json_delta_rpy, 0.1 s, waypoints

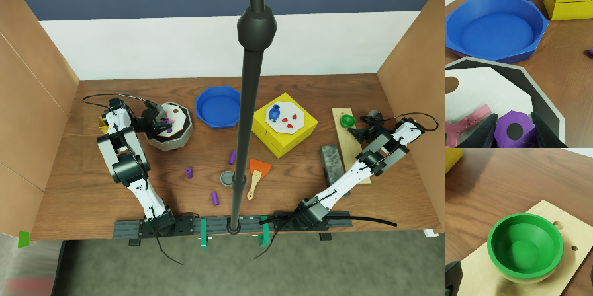R 404 -572 55, 69 58 -43, 64 -77 -1, 91. L 376 249 155, 37 -76 -53, -90 -43 -1, 23. Camera -189 46 992, 47 -1 -88, -4 -100 0

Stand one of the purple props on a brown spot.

{"right": {"position": {"x": -0.5, "y": -0.2, "z": 0.2}, "rotation": {"roll": -0.1, "pitch": 0.0, "yaw": -0.6}, "grip": 0.93}, "left": {"position": {"x": 0.0, "y": 0.0, "z": -0.3}, "rotation": {"roll": 0.3, "pitch": 0.1, "yaw": 0.0}, "grip": 0.07}}
